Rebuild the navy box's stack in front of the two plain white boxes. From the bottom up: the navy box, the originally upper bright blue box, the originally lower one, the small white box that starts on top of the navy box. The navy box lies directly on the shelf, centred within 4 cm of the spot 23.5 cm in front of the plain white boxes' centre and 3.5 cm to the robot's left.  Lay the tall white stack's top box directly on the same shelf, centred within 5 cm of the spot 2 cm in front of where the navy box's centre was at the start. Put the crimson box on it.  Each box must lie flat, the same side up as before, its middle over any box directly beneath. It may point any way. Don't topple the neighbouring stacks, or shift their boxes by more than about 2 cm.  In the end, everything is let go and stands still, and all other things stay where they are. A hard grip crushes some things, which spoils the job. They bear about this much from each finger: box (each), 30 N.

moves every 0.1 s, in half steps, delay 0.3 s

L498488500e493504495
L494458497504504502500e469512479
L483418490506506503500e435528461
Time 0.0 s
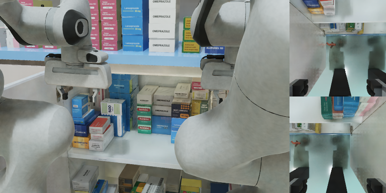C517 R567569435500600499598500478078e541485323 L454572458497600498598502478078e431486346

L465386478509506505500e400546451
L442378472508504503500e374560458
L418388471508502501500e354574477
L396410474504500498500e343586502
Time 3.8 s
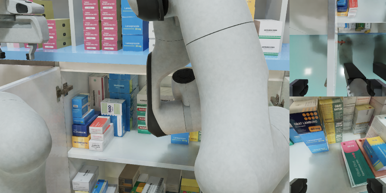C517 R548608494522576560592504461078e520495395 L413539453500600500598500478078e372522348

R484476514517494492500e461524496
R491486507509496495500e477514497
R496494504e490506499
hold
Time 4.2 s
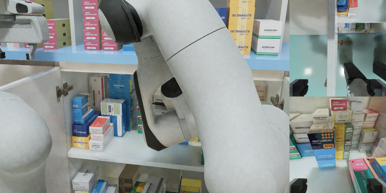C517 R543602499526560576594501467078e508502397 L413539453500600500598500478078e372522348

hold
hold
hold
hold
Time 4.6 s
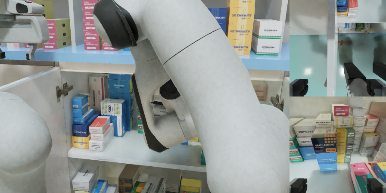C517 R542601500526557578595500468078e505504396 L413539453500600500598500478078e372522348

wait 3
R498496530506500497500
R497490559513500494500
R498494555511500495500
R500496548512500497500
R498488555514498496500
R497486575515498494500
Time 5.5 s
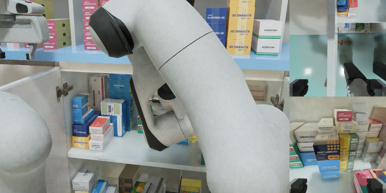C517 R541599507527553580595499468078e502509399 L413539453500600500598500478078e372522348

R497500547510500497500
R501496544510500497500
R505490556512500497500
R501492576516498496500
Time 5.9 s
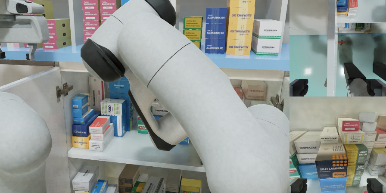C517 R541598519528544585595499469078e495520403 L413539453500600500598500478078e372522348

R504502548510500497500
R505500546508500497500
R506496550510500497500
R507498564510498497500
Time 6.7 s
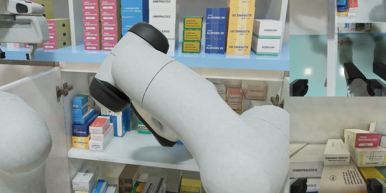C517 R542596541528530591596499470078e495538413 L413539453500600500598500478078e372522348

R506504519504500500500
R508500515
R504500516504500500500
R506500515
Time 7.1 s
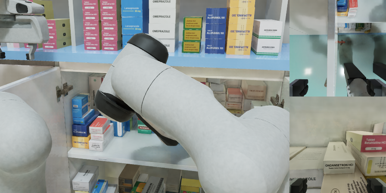C517 R542596547528527592596499471078e496545416 L413539453500600500598500478078e372522348

R506500515
R508500513
R505500505
R504502502
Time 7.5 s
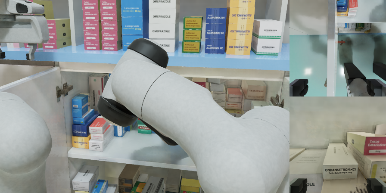C517 R542596549528525593596499471078e497548417 L413539453500600500598500478078e372522348

hold
hold
hold
hold
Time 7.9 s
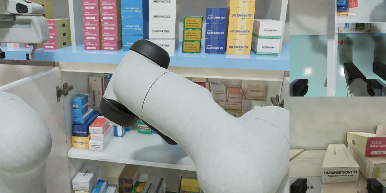C517 R543596551528525593596499471078e498548418 L413539453500600500598500478078e372522348

R503502506502500500500
R503502512
R504504516
R506502515
R504500516
R501502510
R501502512
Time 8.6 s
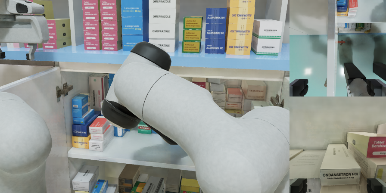C517 R544597553528524593596500471078e499550419 L413539453500600500598500478078e372522348

R503502512
R504500516
R506500515
R506500515
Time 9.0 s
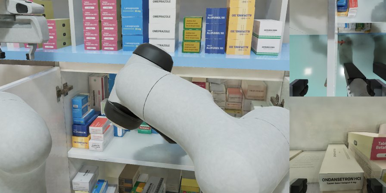C517 R544597555528524593596500471078e500551421 L413539453500600500598500478078e372522348

R506502515
R506502515e509516507
R504502518
R506500515
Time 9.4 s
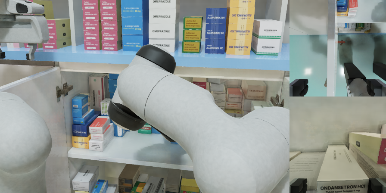C517 R545597558528524593596500471078e502552422 L413539453500600500598500478078e372522348

R506498515
R503500510
R502502504
hold
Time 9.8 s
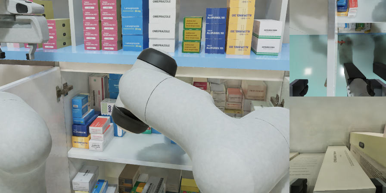C517 R545597561528524593596500471078e504554423 L413539453500600500598500478078e372522348

hold
hold
R506500499500500500486
R512500497500500500486
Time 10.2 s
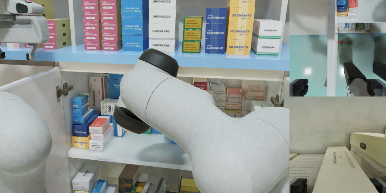C517 R546597562528524593596500471078e505555424 L413539453500600500598500478078e372522348

R512498497
R506498499500498502493
R500498500500498502491
hold
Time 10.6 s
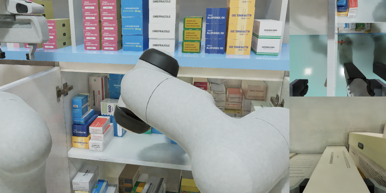C517 R547597562528524593596499471062e505555424 L413539453500600500598500478078e372522348

hold
hold
hold
R498496498
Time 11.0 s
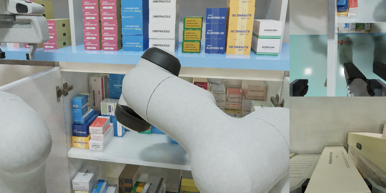C517 R548597561528524593596500472056e506554424 L413539453500600500598500478078e372522348

R497492494502500500500
R499494494
R500498496
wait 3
R497484490
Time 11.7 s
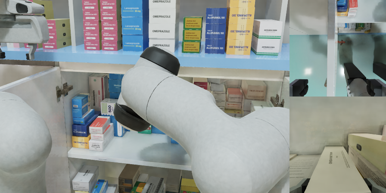C517 R547596561527524593596500472056e505553424 L413539453500600500598500478078e372522348

R491468479502500498500
R467476490500496498500
R449496508498494500500
R462510517
R476506515500498500500
R477502511500496500500
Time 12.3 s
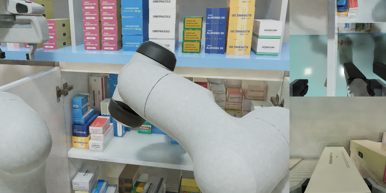C517 R542592559526523594596500474056e502550422 L413539453500600500598500478078e372522348

R469502514
R477504511498498500500
R483504508
R487504506498498500500
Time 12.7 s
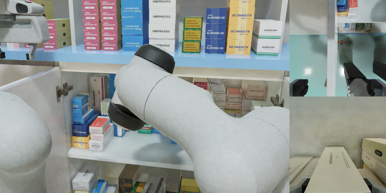C517 R536593562523523594597500476056e502552422 L413539453500600500598500478078e372522348

R491502505
R494506503
R496510504
R493514505500498500500
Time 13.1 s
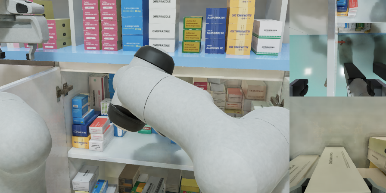C517 R532594563522524595597500478056e502553422 L413539453500600500598500478078e372522348

R495512505
R498504502502500500511
R500502500502500500511
R500500500500500500507
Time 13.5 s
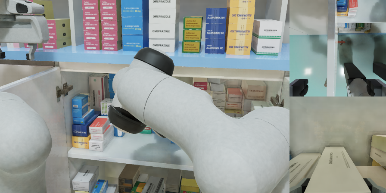C517 R531595564521525595598500478056e502554422 L413539453500600500598500478078e372522348

hold
hold
hold
hold
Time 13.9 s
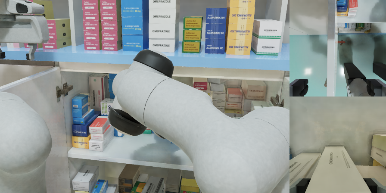C517 R530596564521524595598500479067e502555422 L413539453500600500598500478078e372522348

hold
hold
hold
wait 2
R495496470
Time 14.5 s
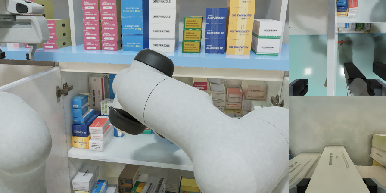C517 R531596564521524595598500479066e502555422 L413539453500600500598500478078e372522348

R487492441
R488492445
R498494446496504500513
R514494446494504501513
R516494430492504501507
R515500426490504503500
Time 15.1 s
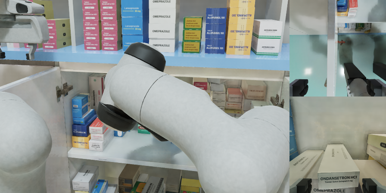C517 R528595555521525594598500478069e495549416 L413539453500600500598500478078e372522348

R525504435488506501500
R530504446488504501500
R525500459492504503500
R519506472492502503500
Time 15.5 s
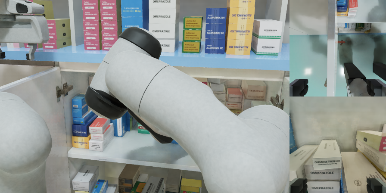C517 R531594543524531592597500475078e492541411 L413539453500600500598500478078e372522348

R518510480494500501500
R518508486494500501500
R519502490
R511502491496500502500
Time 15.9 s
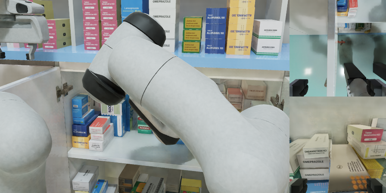C517 R537596534526539589596500472078e493532408 L413539453500600500598500478078e372522348

R509504491
R511504493496500500500
R513504492
R509502493498500500500
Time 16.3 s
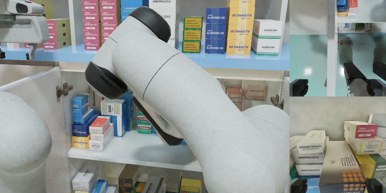C517 R540598531526542587596500472078e495529409 L413539453500600500598500478078e372522348

R506500497
hold
hold
hold
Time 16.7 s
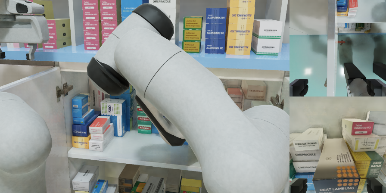C517 R542598530526544586596500472078e496527409 L413539453500600500598500478078e372522348

hold
R507498523
R511496543502496500500
R510498537
R509512527
R500522520
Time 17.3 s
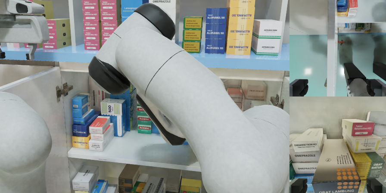C517 R542598532525543587596500472078e497527410 L413539453500600500598500478078e372522348

R498518520
R506516513498500500500
R502516504
R500520502496500502500
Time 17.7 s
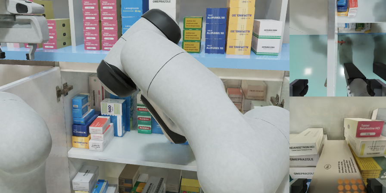C517 R544600538524543587597500474078e501530415 L413539453500600500598500478078e372522348

R500516504
R502512504
R500506504498500500491
R500504502498500500491
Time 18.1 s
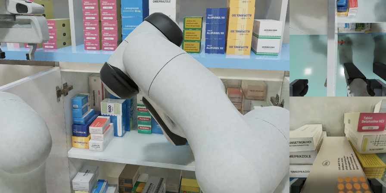C517 R544603539523545586597500474078e502532416 L413539453500600500598500478078e372522348

hold
hold
hold
hold
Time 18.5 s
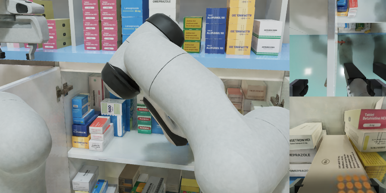C517 R544604540523545586597500474071e503532417 L413539453500600500598500478078e372522348

R500492496
R499482494
R499484494
R500490496
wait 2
